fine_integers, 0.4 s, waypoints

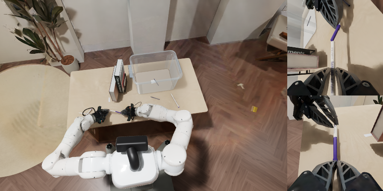R 440 111 44, 20 83 -52, 97 -23 0, 6. L 455 224 65, 57 -58 -58, -62 15 -77, 8. Camera -114 -45 1360, 47 -2 -88, -6 -100 0
43977,11126,4449,-18091,-14379,-10195,630,45521,22368,6473,-14014,22232,-13223,786

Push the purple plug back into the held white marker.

44046,11429,4272,-18115,-14377,-10195,0,45540,22413,6459,-14005,22227,-13225,0
